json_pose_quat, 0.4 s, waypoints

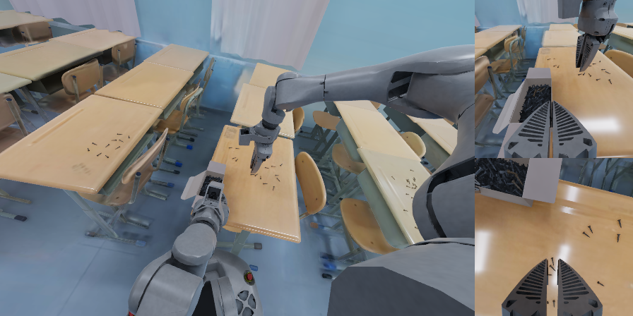R 487 -279 43, 0 0 -100, 98 -21 0, 21. L 380 -104 56, 73 -34 -60, -43 -90 0, 2. Base. Head -18 48. Camera 54 8 613, 63 -29 -72, -25 -95 16
{"right": {"position": [0.487, -0.279, 0.043], "rotation": [0.001, 0.777, 0.629, 0.000], "gripper": 0.021}, "left": {"position": [0.380, -0.104, 0.056], "rotation": [0.098, 0.872, -0.196, 0.438], "gripper": 0.002}, "base": [0.000, 0.000, 0.000], "head": [-0.310, 0.830]}

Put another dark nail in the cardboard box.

{"right": {"position": [0.486, -0.280, 0.016], "rotation": [0.001, 0.777, 0.629, 0.001], "gripper": 0.022}, "left": {"rotation": [0.099, 0.872, -0.196, 0.438], "gripper": 0.000}, "head": [-0.309, 0.828]}
